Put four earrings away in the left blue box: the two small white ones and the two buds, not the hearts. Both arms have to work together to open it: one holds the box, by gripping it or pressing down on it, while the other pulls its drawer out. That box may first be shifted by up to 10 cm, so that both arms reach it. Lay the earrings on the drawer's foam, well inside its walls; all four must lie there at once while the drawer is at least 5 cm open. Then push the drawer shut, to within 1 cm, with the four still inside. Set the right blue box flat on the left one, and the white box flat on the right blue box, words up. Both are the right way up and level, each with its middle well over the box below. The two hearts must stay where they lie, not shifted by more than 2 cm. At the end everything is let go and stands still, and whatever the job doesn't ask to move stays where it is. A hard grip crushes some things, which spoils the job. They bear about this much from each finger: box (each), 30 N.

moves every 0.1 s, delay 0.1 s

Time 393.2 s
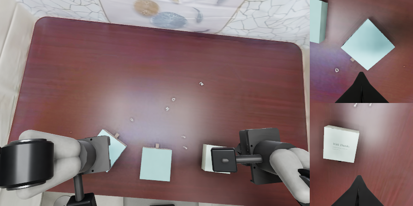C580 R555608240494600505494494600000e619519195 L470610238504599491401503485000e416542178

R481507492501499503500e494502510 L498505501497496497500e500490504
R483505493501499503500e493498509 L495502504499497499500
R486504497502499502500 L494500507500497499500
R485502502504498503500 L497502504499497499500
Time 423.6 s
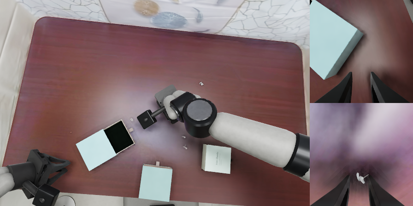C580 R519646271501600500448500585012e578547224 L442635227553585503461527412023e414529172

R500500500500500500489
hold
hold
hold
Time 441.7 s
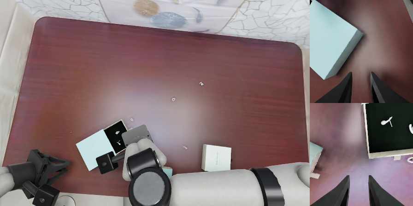C580 R498634241499600500460499592023e573550224 L442635227553585503461527412023e414529172

R542503494500496499500
R533504497
R531502499500498499500
R532501497500496500500
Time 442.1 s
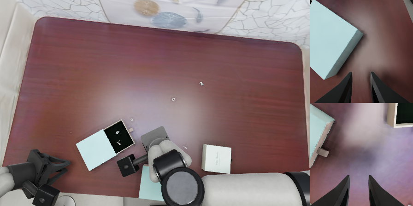C580 R510635240499600501456499590023e584546222 L442635227553585503461527412023e414529172

R541503495500496499500
R534503498
R527502499500499499500
R521500498500497500500
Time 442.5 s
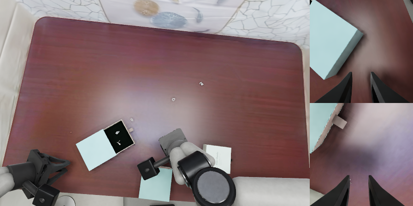C580 R521636239499600500452500588023e593542219 L442635227553585503461527412023e414529172

R525501498
R523502499500499499500
R517500499501498499500
R511500499
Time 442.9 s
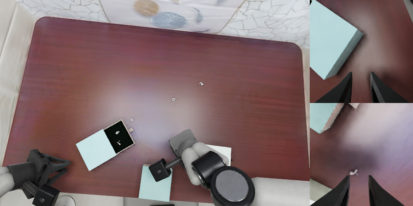C580 R529637238499600500450500586023e597539217 L442635227553585503461527412023e414529172

R507502499
R504504500
R506506500500499500500
R506506500
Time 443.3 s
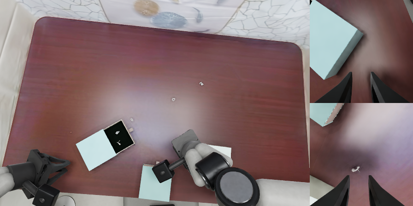C580 R529637239499600501448498585023e598538216 L442635227553585503461527412023e414529172

R508507499
R506507498
R506507498
R506505499
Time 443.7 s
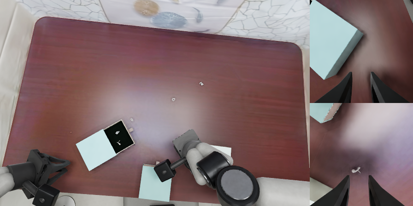C580 R530639239499600501448499585023e598539216 L442635227553585503461527412023e414529172

R505503499
R504502499
R504502499
R504502499
R503501499
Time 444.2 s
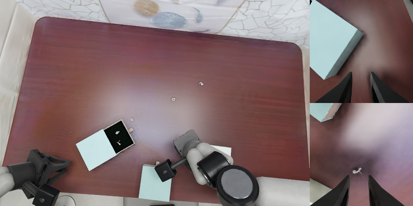C580 R531640238499600501448499585023e598539216 L442635227553585503461527412023e414529172

hold
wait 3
R501502500
R501504500
R501506500
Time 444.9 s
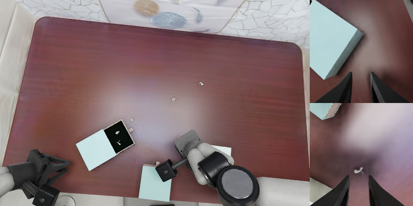C580 R532640238500600501448499586023e599540215 L442635227553585503461527412023e414529172

R500506500
R499505500
R499505500
R498504500
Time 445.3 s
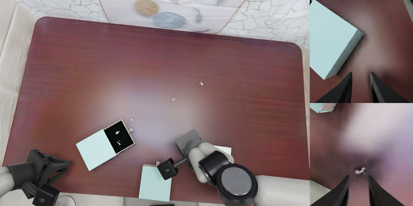C580 R533643239500600501449499586023e599541215 L442635227553585503461527412023e414529172

R497504500
R496505500
R496505500
R497505500
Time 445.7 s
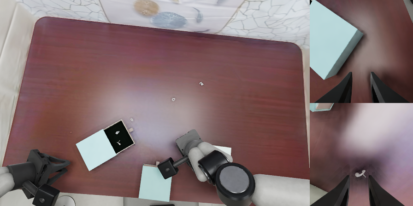C580 R533645238500600501449500586023e598542215 L442635227553585503461527412023e414529172

R497504500
R497503500
R496502500
R496502501
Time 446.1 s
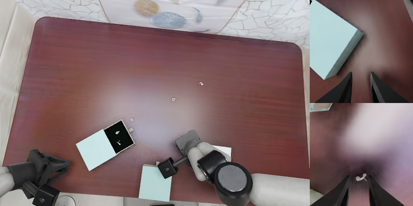C580 R533646238500600501449500586023e598543215 L442635227553585503461527412023e414529172

R497502501
R497502501
R500500500
hold
R499499500
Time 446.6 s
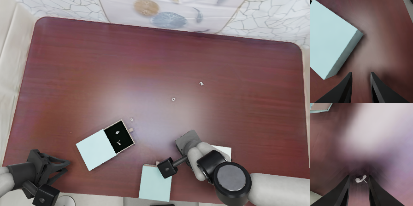C580 R533647238500600501449500586023e598543215 L442635227553585503461527412023e414529172

R499498499
R499498499
R500499500500500500476
R499499500500500500476
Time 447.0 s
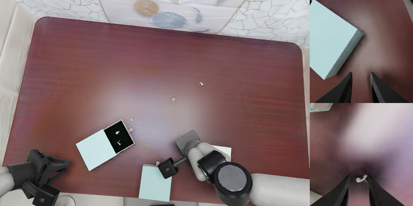C580 R534647238500600501449499586012e598543215 L442635227553585503461527412023e414529172

R499499500500500500489
R499499500500500500489
R499499499500500500489
R499484499
R499468500
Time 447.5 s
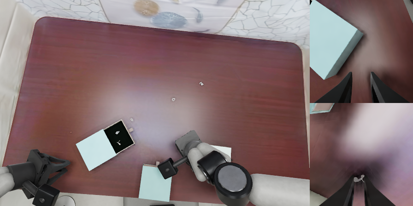C580 R533645237499600501448499585012e598542215 L442635227553585503461527412023e414529172

R491464506
R484469510
R472482509
R461491510
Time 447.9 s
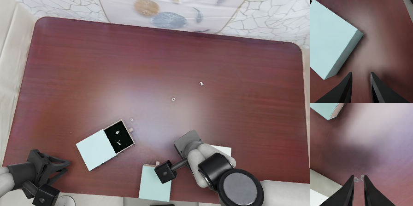C580 R528634238500600501448500585012e596538217 L442635227553585503461527412023e414529172

R459497511
R476499507
R475500504
R471500507
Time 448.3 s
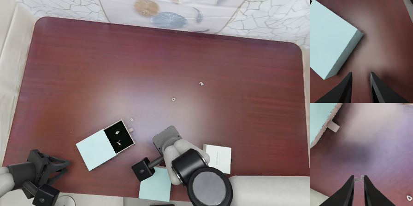C580 R516633241500600502447499585012e586541222 L442635227553585503461527412023e414529172

R461499510499500500490
R468498506
R471499507
R469500509
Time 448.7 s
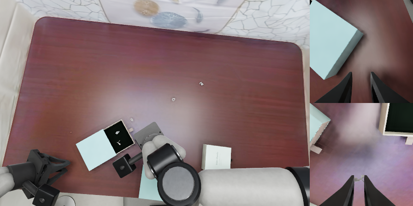C580 R504633243501600501447500585012e576544225 L442635227553585503461527412023e414529172

R461499510
R468497505
R469498506
R468499509
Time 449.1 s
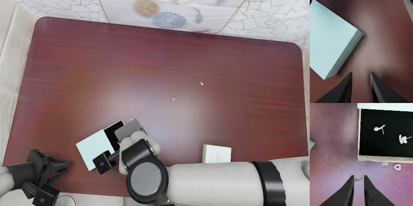C580 R492634245501600500447501585012e566546226 L442635227553585503461527412023e414529172

R462498511
R468496505
R473500504
R477505505
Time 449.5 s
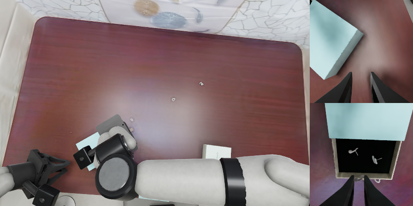C580 R481634248501600501447500585012e555548226 L442635227553585503461527412023e414529172

R479505506
R482501502
R489504501
R495508501
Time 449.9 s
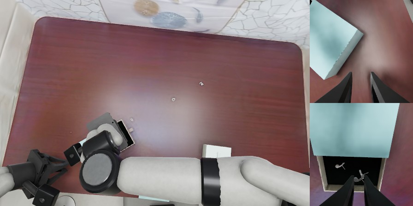C580 R475636249501600501447500585012e550550225 L442635227553585503461527412023e414529172

R497509501
R496507500
R496506501
R497505501
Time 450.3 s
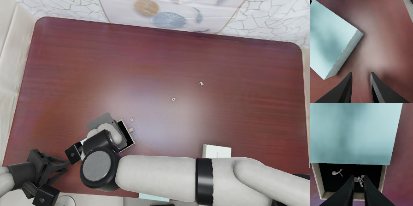C580 R474639249501600500448501585012e548552224 L442635227553585503461527412023e414529172

R497505502
R497505502
R497505501
R497502501
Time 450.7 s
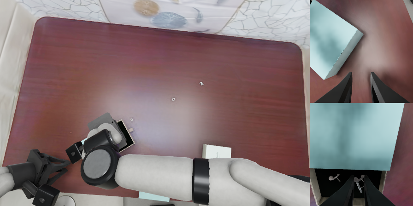C580 R474641250501600500448501585012e547553224 L442635227553585503461527412023e414529172

R497500501
R498499501
hold
hold
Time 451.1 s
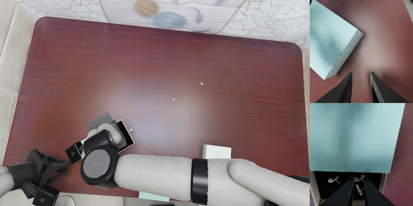C580 R474641250501600500448501585012e547553224 L442635227553585503461527412023e414529172

hold
R499500501500500500514
R499500500500500500513
R499500500500500500511
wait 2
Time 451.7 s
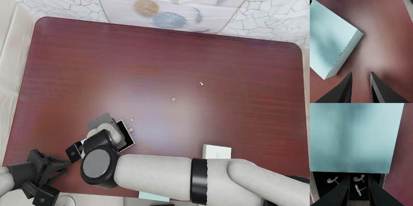C580 R474641250501600500448500585023e547552224 L442635227553585503461527412023e414529172

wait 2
R502488501
R504475502
R515474509
R528483516
R539496519
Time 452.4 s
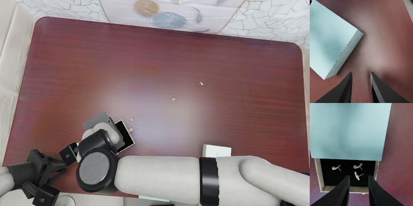C580 R476633252499600501447499584023e552549226 L442635227553585503461527412023e414529172

R540502520
R535501518
R535501518
R535501519
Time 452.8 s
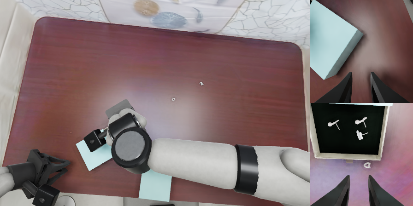C580 R490634259501600500447500585023e562546227 L442635227553585503461527412023e414529172

R536501520
R536501520
R535500519
R535500519
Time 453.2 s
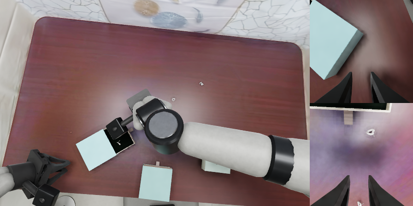C580 R503635267501600500447500585023e571544227 L442635227553585503461527412023e414529172

R535500519
R535500520
R537501521
R538501521
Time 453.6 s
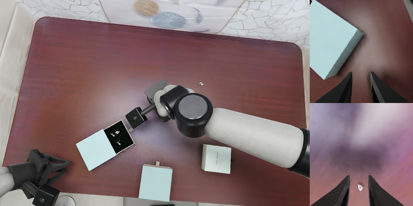C580 R515636274500600500446501584023e577542226 L442635227553585503461527412023e414529172

R537501521
R536500521
R536500521
R537500521
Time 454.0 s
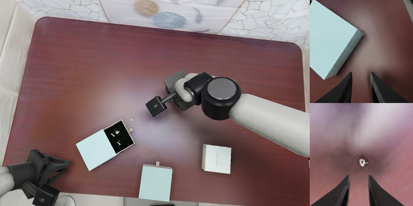C580 R528637281500600499447501585023e582541225 L442635227553585503461527412023e414529172

R537501521
R534501518
R529501516
R522501512
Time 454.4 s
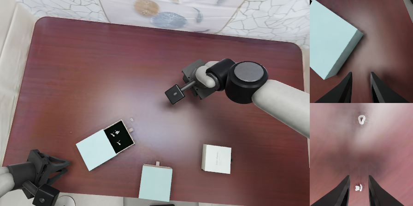C580 R541637289500600500447500585023e584540225 L442635227553585503461527412023e414529172

R517501509
R514501507
R511500506
R510502504
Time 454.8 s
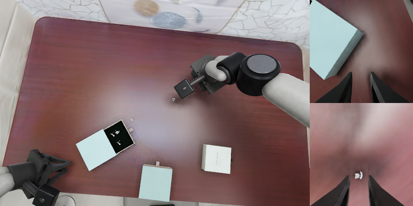C580 R546638292500600500447500585023e585540225 L442635227553585503461527412023e414529172

R508503504
R507503504
R506502503
R503501503
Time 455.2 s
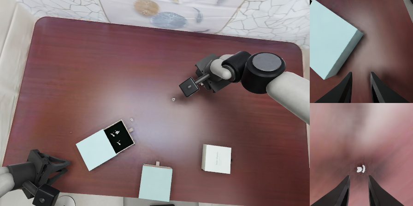C580 R549639293501600500448501585023e585541225 L442635227553585503461527412023e414529172

R503502503
R504502504
R502501502
hold
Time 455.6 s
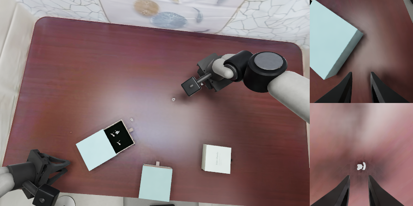C580 R550640294501600500448501585023e585541225 L442635227553585503461527412023e414529172

R499499501
hold
R499499501
hold
R498501501
R497503500
R497505500
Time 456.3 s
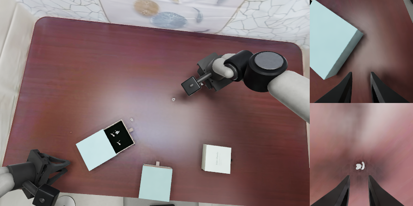C580 R550640294500600500448500585023e584542225 L442635227553585503461527412023e414529172

R497506500
R498505501
R497505500
R496504500
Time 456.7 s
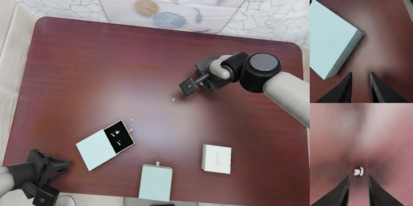C580 R549642294500600500448500585023e583543225 L442635227553585503461527412023e414529172

R498503500
R499504500
R500505501
R500506500
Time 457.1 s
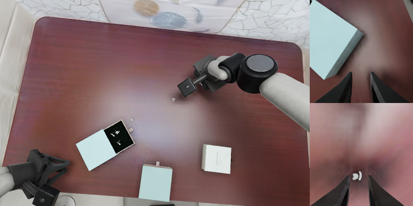C580 R548644294501600500448500585023e582544225 L442635227553585503461527412023e414529172

R499506500
R499505500
R499504500
R499503500
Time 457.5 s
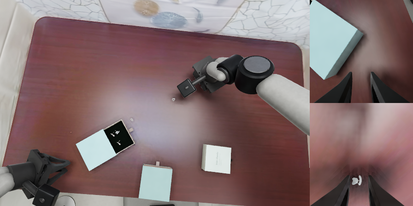C580 R548646294500600500448500585023e581545225 L442635227553585503461527412023e414529172

R500502500
R500502500
R501503500
R501503500
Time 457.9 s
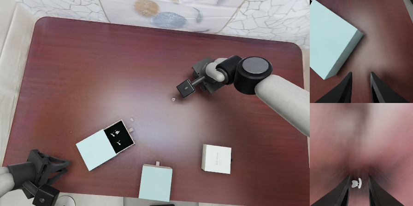C580 R548646294500600500448500585023e580546225 L442635227553585503461527412023e414529172

R500503500
R500500500
hold
hold
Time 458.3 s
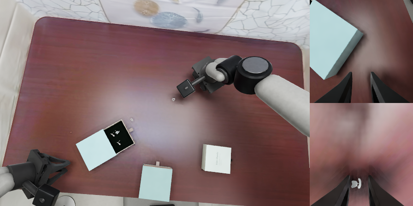C580 R548646294500600500448500585023e580546225 L442635227553585503461527412023e414529172

hold
R500500500500500500477
R499500500500500500477
R500500500500500500489
R500500500500500500491
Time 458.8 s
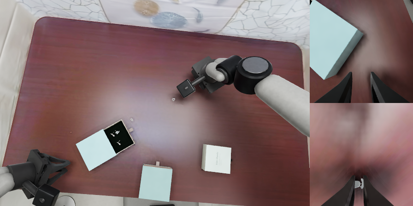C580 R548646294500600500448500585010e581546225 L442635227553585503461527412023e414529172

R500500500500500500491
R500500500500500500491
R498489498
R495478496499500500491
R486479489498500500491
R481484486498501499491
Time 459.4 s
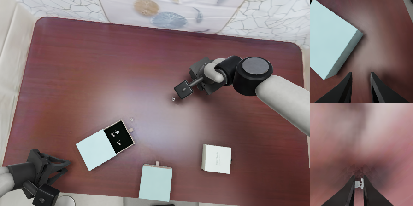C580 R544641292499600500448500585010e582544225 L442635227553585503461527412023e414529172

R483494485
R482497483
R478496481498500499491
R471495477497499500491
